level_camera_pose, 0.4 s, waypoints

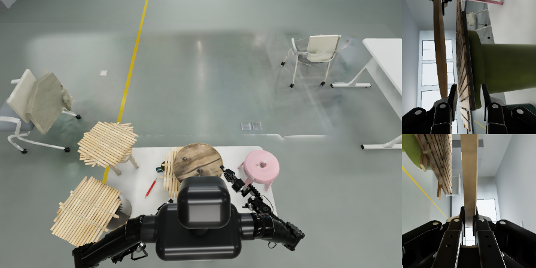R 145 1123 451, -64 -3 77, 3 -100 -1, 11. L -153 1166 258, 61 16 78, -10 99 -12, 31. Camera 1431, 1 85 52, 100 -2 0
R536781363436497577503400499011 L462791314561516578490599488031

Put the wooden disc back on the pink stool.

R574783356471497596504400498000 L462791314561516578490599488032
